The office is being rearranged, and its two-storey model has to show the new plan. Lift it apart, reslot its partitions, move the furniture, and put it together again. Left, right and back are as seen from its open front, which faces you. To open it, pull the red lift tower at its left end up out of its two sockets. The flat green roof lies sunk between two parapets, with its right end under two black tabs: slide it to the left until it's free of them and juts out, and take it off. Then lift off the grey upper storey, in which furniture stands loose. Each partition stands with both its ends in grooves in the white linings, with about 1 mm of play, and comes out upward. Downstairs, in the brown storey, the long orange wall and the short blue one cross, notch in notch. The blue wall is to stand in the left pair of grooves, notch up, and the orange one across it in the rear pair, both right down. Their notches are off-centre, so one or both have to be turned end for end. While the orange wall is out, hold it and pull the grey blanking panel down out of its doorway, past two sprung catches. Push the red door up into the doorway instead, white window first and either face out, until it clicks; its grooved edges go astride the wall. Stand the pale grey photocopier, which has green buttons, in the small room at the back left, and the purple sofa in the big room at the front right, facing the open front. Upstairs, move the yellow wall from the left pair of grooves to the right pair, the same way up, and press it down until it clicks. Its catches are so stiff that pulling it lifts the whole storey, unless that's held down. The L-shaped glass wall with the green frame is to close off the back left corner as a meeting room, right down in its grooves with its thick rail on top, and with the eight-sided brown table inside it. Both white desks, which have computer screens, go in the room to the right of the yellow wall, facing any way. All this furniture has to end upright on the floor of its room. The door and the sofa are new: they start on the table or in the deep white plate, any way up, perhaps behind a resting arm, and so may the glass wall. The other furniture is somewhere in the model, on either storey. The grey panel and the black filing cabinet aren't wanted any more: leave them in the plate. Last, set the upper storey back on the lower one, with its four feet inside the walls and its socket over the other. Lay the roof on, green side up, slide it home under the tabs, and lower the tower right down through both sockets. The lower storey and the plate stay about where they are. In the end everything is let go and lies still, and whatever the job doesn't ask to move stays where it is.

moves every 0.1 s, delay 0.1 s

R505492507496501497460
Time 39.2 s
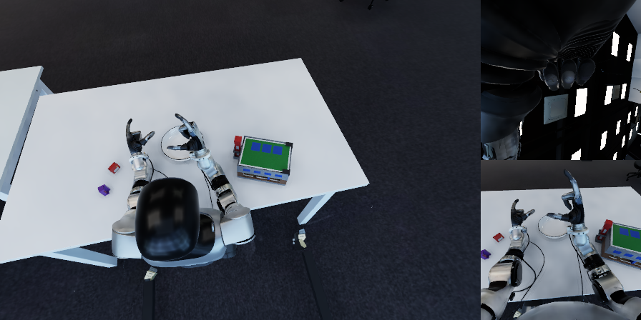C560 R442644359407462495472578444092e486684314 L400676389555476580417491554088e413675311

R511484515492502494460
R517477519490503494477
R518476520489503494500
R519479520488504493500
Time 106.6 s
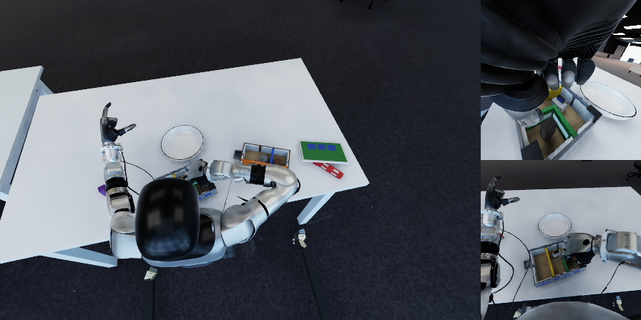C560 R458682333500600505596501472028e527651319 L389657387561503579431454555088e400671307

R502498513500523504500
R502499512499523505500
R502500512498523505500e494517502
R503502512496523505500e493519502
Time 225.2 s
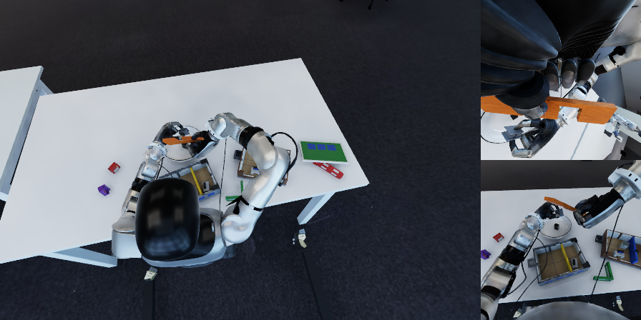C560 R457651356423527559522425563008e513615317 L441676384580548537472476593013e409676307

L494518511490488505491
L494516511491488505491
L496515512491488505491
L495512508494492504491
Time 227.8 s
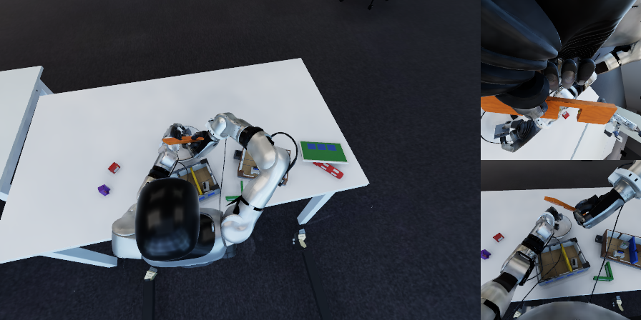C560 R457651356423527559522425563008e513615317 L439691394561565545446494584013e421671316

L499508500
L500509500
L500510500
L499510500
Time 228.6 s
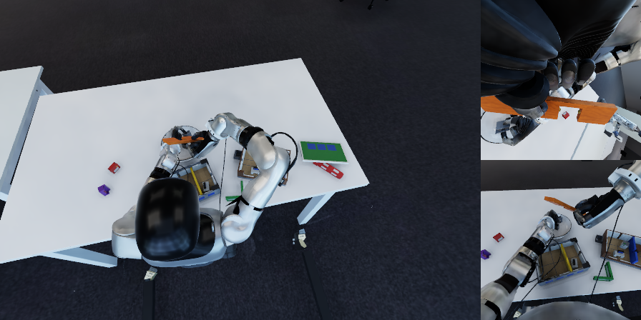C560 R457651356423527559522425563008e513615317 L439695394561565546445493583013e421672315

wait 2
L500504500
L500506500
L500508500
L500507500
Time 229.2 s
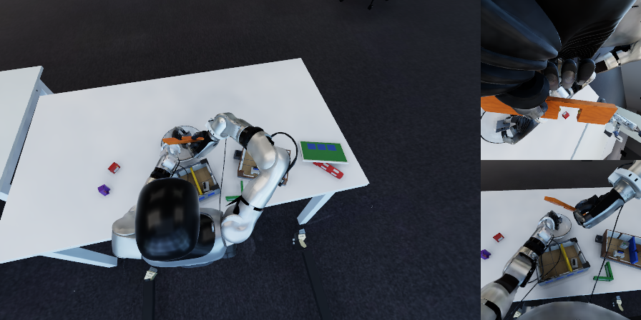C560 R457651356423527559522425563008e513615317 L439696394560565545445493583013e422672315

L500508500
L500508500
L500510499
L499512498
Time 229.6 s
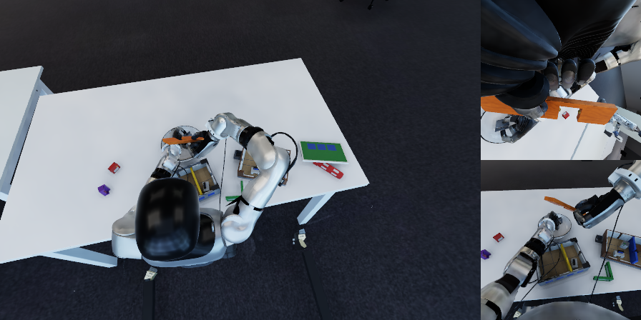C560 R457651356423527559522425563008e513615317 L439697394561564547446491583013e422672315

L499514498
L500500500500500500491
L500500500
hold
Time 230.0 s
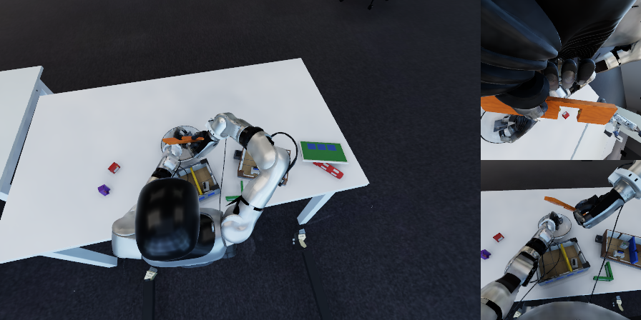C560 R457651356423527559522425563008e513615317 L439698395561564547446490583013e423671316

hold
hold
L500500500500500500528
L500501500500500500528
L500500500500500500518
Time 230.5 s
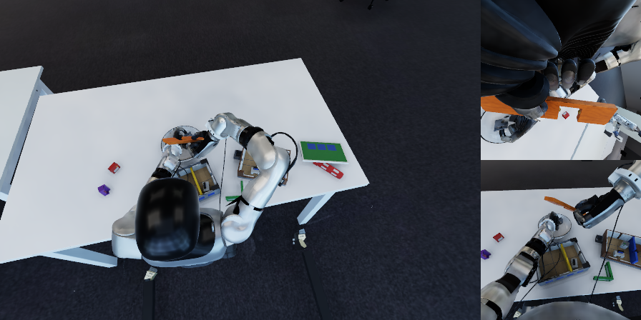C560 R457651356423527559522425563008e513615317 L439698395561564547445490583030e423672316

hold
hold
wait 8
R503506500494505500497
R506511500489511500497
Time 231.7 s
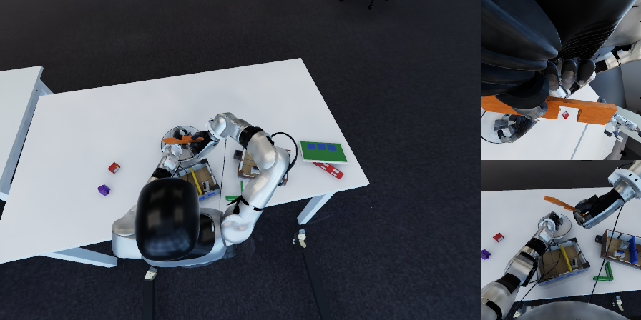C560 R458652356424527559522425563008e514615317 L439698395561564547445490583031e423672316

R509516499484515499497
R509516499483517499497
R509516499482517499497
R508515499483517500497
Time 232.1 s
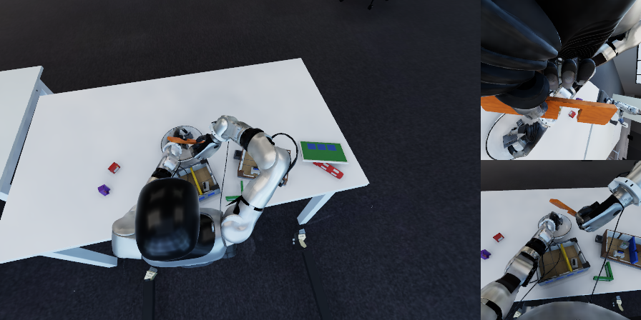C560 R460657357435539565531435570008e514615317 L439698395561564547445490583031e423672316

R508515498483516500497e505507503
R508516498482516500497e506509503
R507515498483516500497
R505512498484516500497
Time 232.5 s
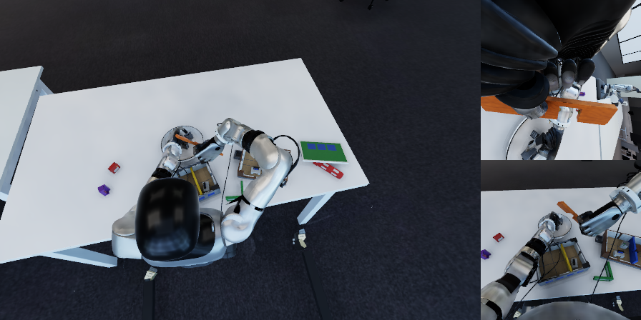C560 R464663357449553568545450574008e515617318 L439698395561564547445491583031e423672316

R507513498483516500497
R507515498482516499497
R509516499482516499497
R509516500483517499497e503510505
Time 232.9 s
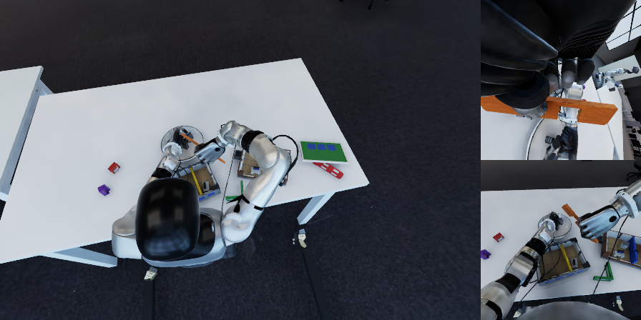C560 R466668356462566565558463572008e515618319 L439698395561564547445491583031e423672316

R509515499483517500497e504511505
R507512499484516500497
R505510500485516500497
R506513500484516500497
